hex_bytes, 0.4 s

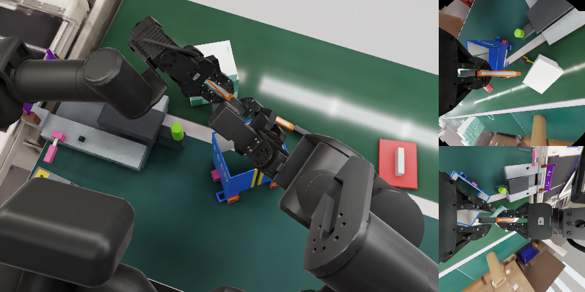R 45 898 401, -25 66 70, 65 -42 63, 34. L 10 919 449, 50 87 6, 65 -42 64, 16. Camera 1200, 0 94 34, 100 0 0

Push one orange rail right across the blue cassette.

7FD7FE804800800800FFF7FC8197DD8008008009F9
